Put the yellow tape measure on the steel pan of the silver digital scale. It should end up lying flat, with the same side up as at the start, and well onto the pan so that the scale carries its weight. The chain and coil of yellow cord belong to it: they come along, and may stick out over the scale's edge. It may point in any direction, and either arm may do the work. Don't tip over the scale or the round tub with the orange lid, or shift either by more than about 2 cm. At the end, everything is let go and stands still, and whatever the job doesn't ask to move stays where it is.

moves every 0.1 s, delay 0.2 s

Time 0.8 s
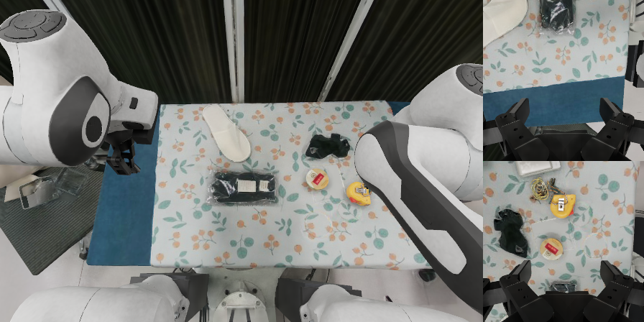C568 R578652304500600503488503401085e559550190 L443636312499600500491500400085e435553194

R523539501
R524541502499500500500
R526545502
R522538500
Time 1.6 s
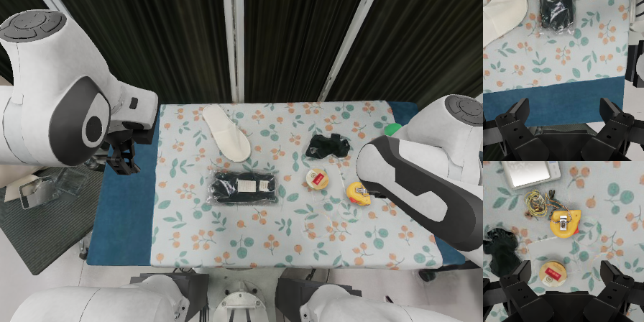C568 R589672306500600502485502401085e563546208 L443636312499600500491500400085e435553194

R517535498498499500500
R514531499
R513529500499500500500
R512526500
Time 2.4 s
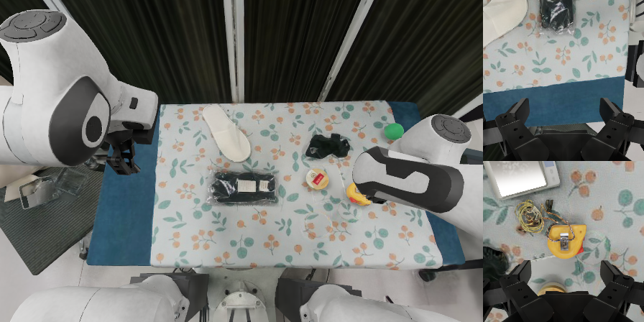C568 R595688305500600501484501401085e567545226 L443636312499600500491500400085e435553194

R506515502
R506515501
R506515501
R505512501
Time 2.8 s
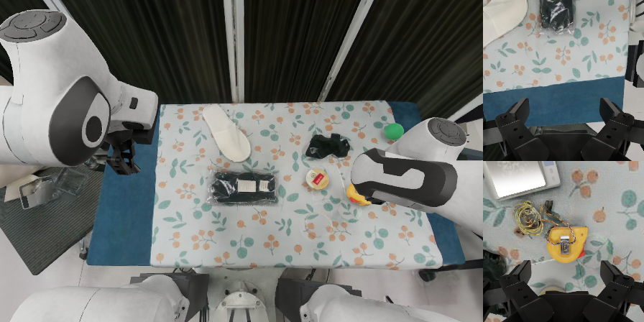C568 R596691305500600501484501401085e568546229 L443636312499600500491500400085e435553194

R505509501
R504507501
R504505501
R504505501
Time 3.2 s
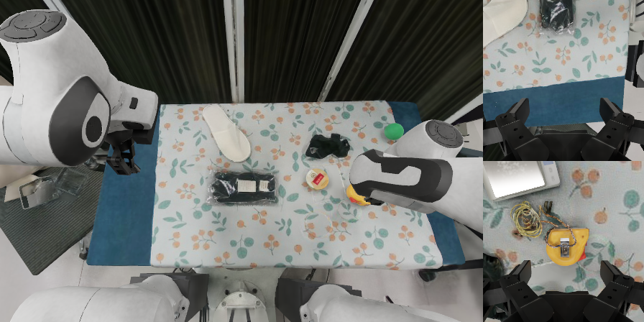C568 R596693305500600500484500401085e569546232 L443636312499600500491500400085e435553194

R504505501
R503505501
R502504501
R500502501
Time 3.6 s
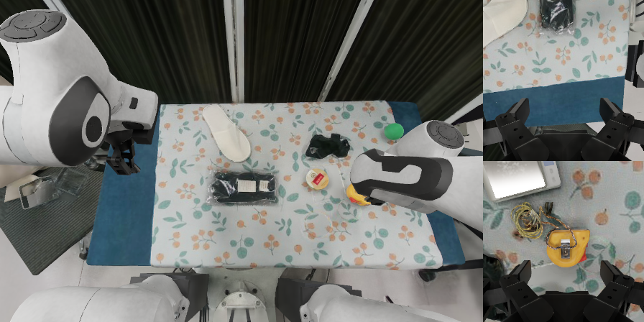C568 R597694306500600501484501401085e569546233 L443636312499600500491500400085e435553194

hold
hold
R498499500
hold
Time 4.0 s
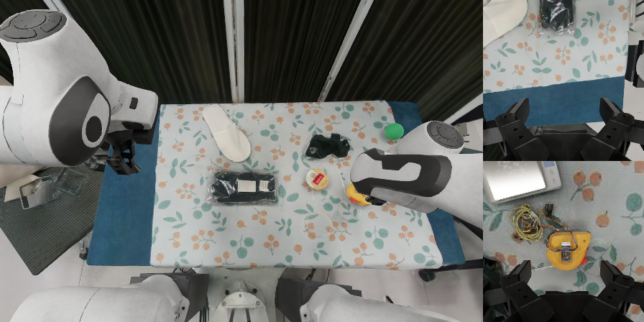C568 R598695306500600500484500401085e569547234 L443636312499600500491500400085e435553194

hold
hold
hold
R498510499499502500500
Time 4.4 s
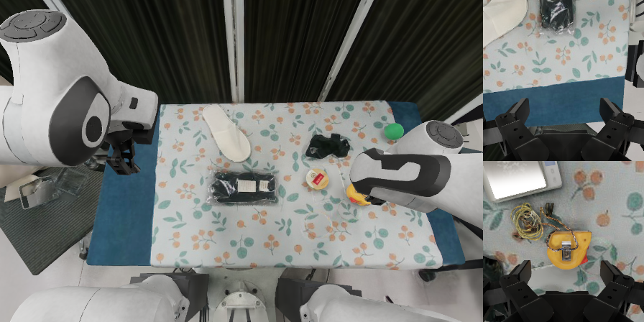C568 R598695306500600500485500401085e569547235 L443636312499600500491500400085e435553194

R496521498499503500500
R496534498499503500500
R496544497499503500500
R497546497
R497543497
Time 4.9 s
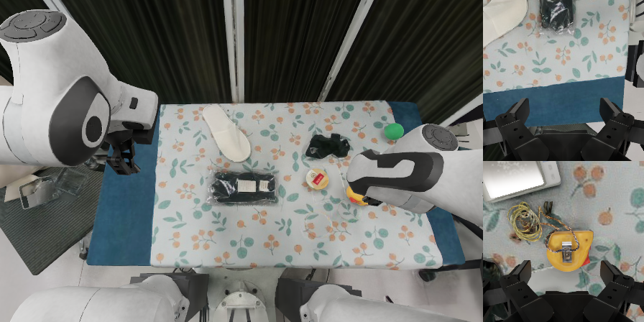C568 R597699306499600501482501402085e570548239 L443636312499600500491500400085e435553194

R498535500
R499528502
R500518504
R501510504
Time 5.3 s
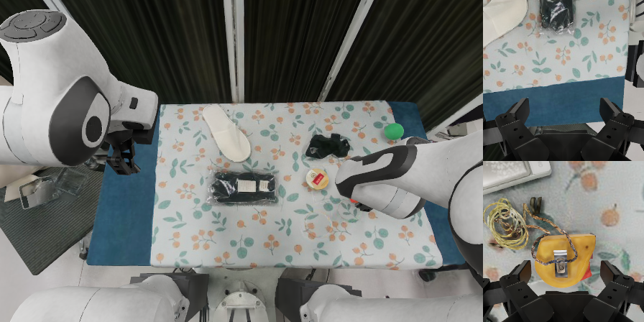C568 R596710304500600500481500402085e571552251 L443636312499600500491500400085e435553194

R500505504
R500502503
R499501503500500500460
R499502502500500500460
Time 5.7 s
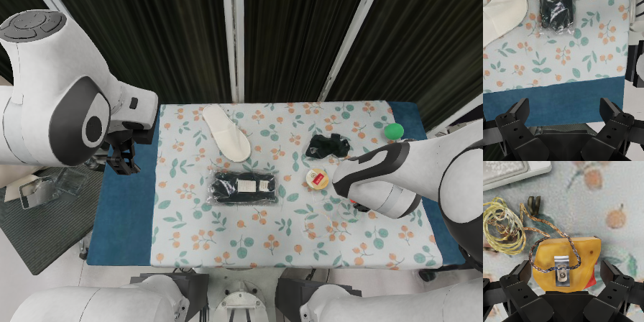C568 R597713305500600499481499402085e572554256 L443636312499600500491500400085e435553194

R499502501500500500460
R499502501500500500460
R500502500500500500460
R500502500500500500460
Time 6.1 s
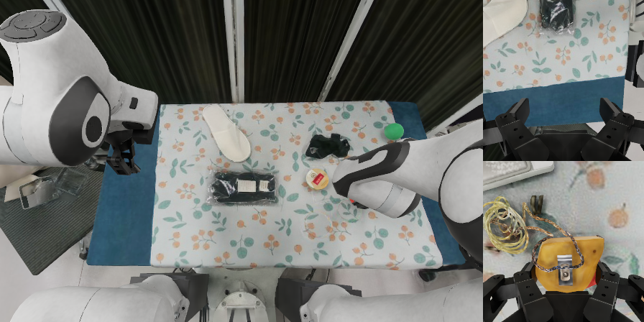C568 R596713305500600500481500402064e572554256 L443636312499600500491500400085e435553194

R500502500500500500460
R499502500
R499502500
R499502500
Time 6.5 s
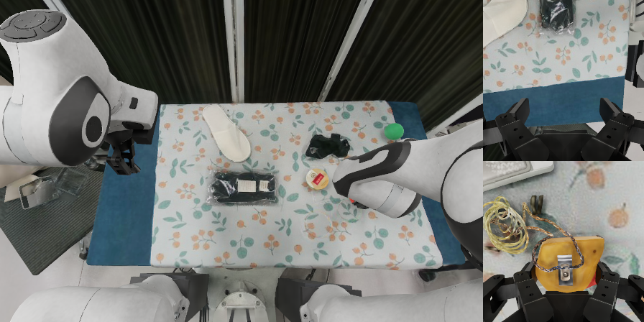C568 R596713305500600500480500402064e573554256 L443636312499600500491500400085e435553194

R499502500
R499491500
R499480500
R502461501
R504443501
R515432507
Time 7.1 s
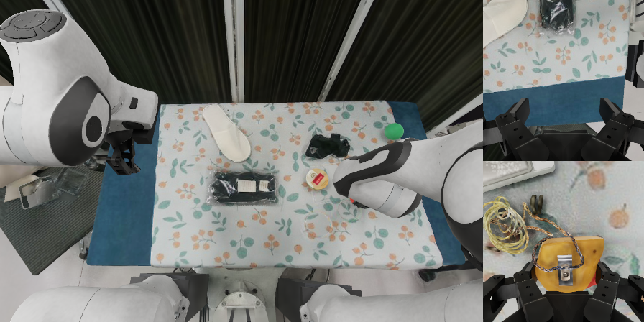C568 R597712306500600500481500402064e573554254 L443636312499600500491500400085e435553194

R525429512
R533444514
R538462515
R540478514
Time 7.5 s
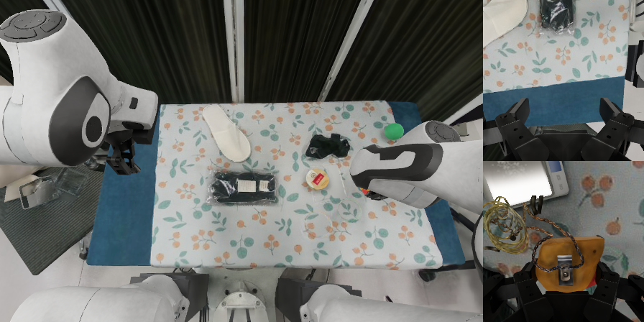C568 R603697309500600501482501402064e571549242 L443636312499600500491500400085e435553194

R543490514
R544497516497499500490
R545501518497500501490
R544507519497500501490
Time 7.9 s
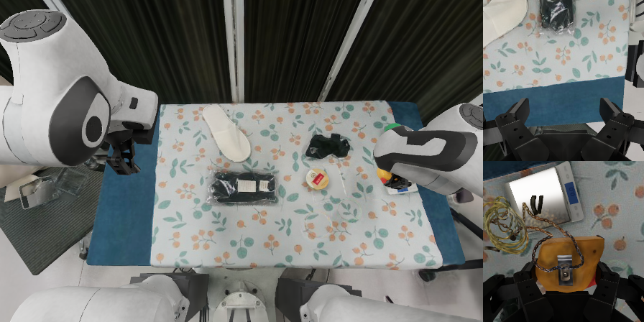C568 R615690315501600502480503402064e573548240 L443636312499600500491500400085e435553194

R542510520497500501490
R538512518497500501490
R526508513497499502490
R519510509497499502490
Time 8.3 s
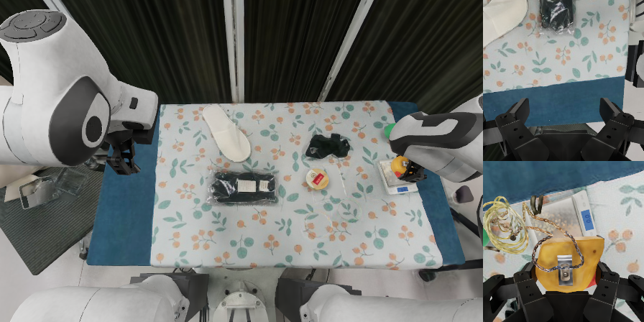C568 R628692320501600502480502402064e576552248 L443636312499600500491500400085e435553194

R514511507
R511511506
R509509506
R507506506
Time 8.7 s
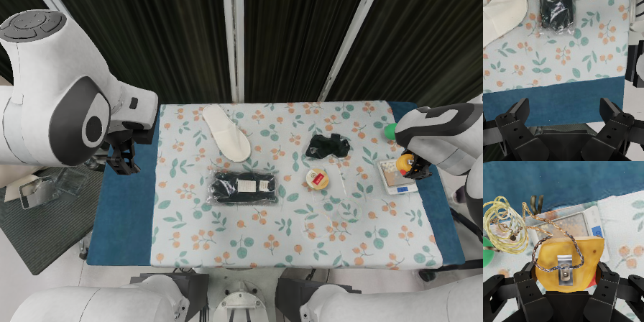C568 R634697322501600500481501402064e580556255 L443636312499600500491500400085e435553194

R505504506
R503503505
R502504504
R502504504
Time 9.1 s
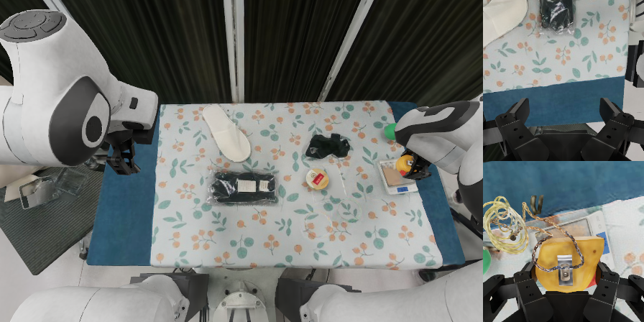C568 R636700323500600499481499402064e581558259 L443636312499600500491500400085e435553194

R503504504
R503502504
R503499504
R502496504
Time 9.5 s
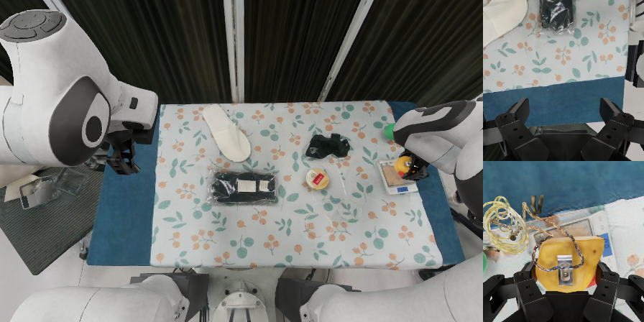C568 R636703323500600498481498402064e582559261 L443636312499600500491500400085e435553194

R502495504
R502494503
R501495502
R500496501
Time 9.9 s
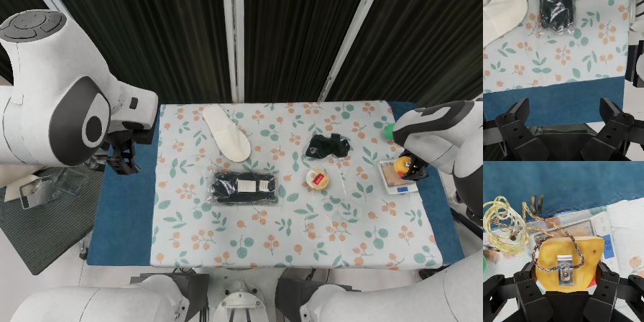C568 R637704324500600499481498402064e583560262 L443636312499600500491500400085e435553194

R500496499
R499497499
R499497498
R499497498
R499498498
R499498498
R499499497
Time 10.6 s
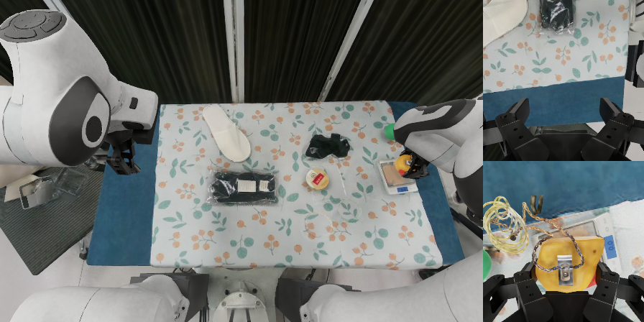C568 R637703325500600499481499402064e583560262 L443636312499600500491500400085e435553194

R499500497
R498500497
R499500497
R499500498
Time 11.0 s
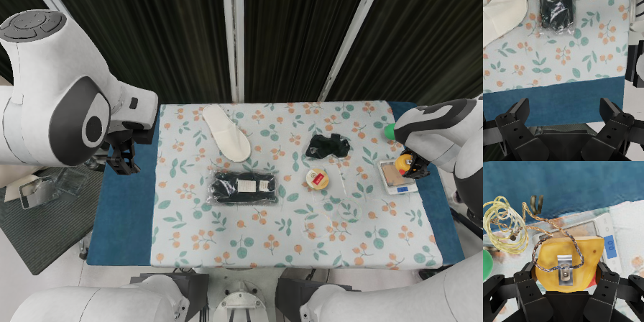C568 R637703325500600500481500402064e582560261 L443636312499600500491500400085e435553194

hold
hold
hold
hold
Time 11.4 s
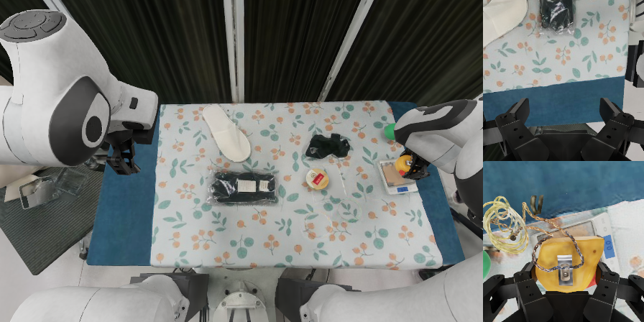C568 R637703324500600499481499402064e582560261 L443636312499600500491500400085e435553194

R499503500
R499506500
R499508500
R500511501
R500513502
R501514503
R502516504
R502517505
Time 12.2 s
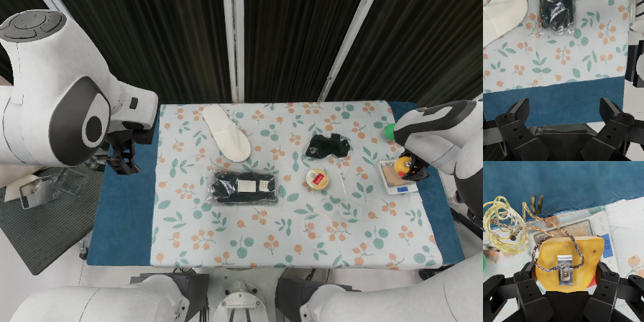C568 R636704323499600499481499402064e582560261 L443636312499600500491500400085e435553194

R503516506
R503517507
R503517508
R504518508
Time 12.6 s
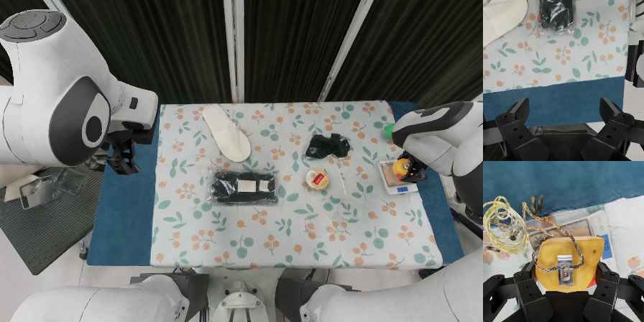C568 R636706322498600498481498402064e583561263 L443636312499600500491500400085e435553194

R504519508
R505519508
R505518508
R505518509
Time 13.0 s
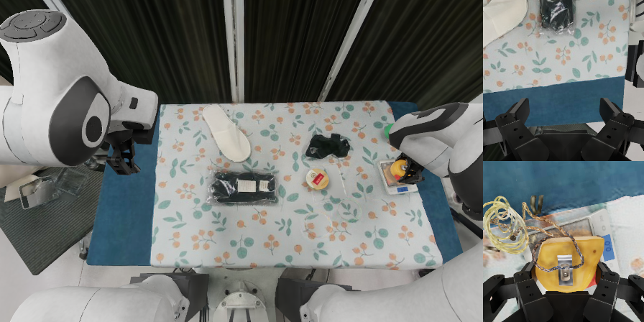C568 R636708322498600498481498402064e583562264 L443636312499600500491500400085e435553194

R505520508
R505522508
R500500500500500500490
hold
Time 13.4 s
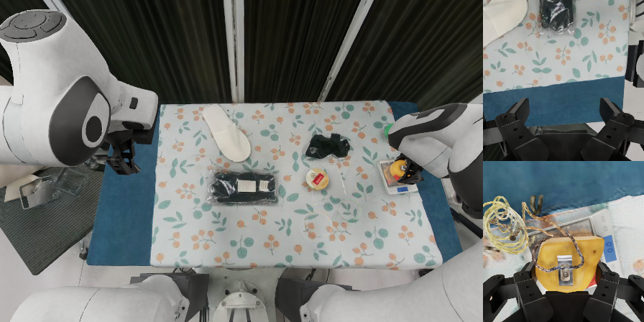C568 R636709322499600499481498402064e584562264 L443636312499600500491500400085e435553194

hold
hold
R500500500500500500521
R500500500500500500521
R500500500500500500521
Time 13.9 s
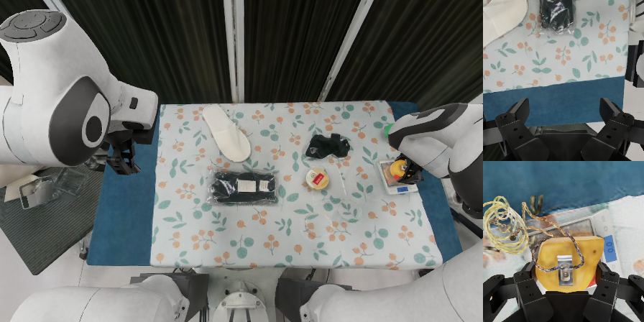C568 R636709322499600499481499402064e584562264 L443636312499600500491500400085e435553194

R500501500500500500514
R499502499499500500505
R499503499
R499503499
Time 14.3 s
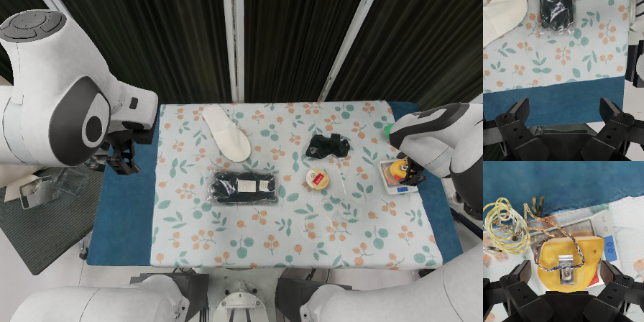C568 R636708322499600499481499402085e584562264 L443636312499600500491500400085e435553194

R499502500
R500502500
hold
hold
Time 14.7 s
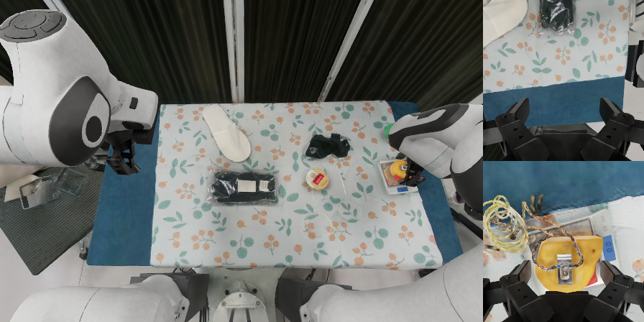C568 R636709322498600499482499402085e584562264 L443636312499600500491500400085e435553194

R501502501
R501493501
R501484501
R501465501
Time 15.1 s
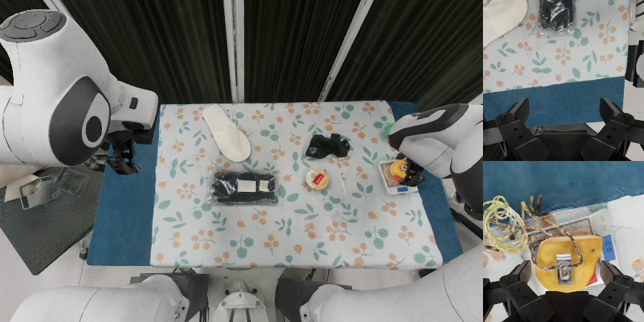C568 R636709322499600499481498402085e584562263 L443636312499600500491500400085e435553194

R501448502
R502436501
R500432501
R498450500
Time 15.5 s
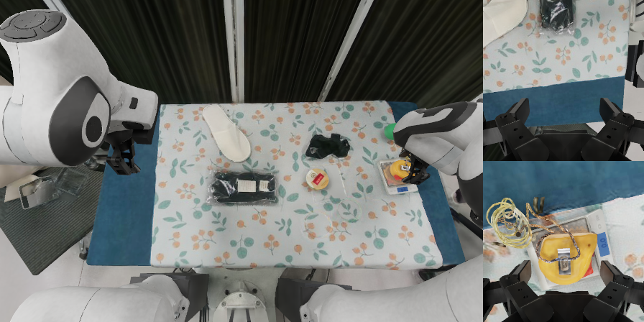C568 R636701322498600497481497402085e582559259 L443636312499600500491500400085e435553194

R497470500
R496488499
R496499498
R496502498
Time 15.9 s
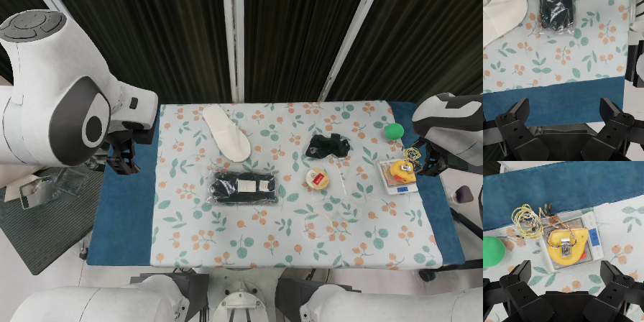C568 R637686323499600499481499402085e579553250 L443636312499600500491500400085e435553194

R497501499
hold
hold
hold
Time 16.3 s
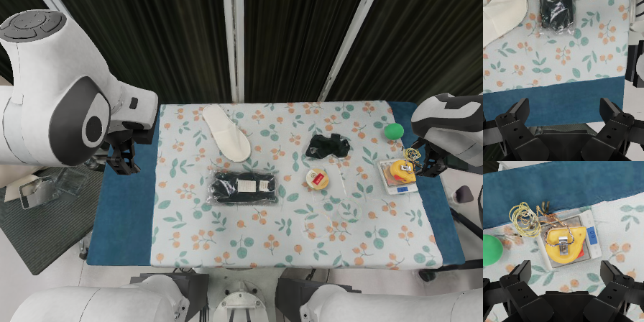C568 R636687322498600498481498402085e579553250 L443636312499600500491500400085e435553194

hold
hold
hold
hold
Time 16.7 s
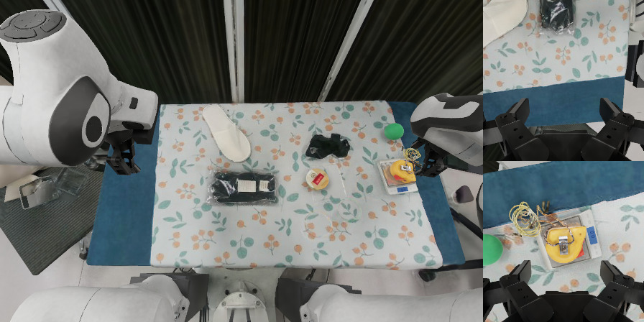C568 R636687322499600498481498402085e578553250 L443636312499600500491500400085e435553194

hold
hold
hold
hold
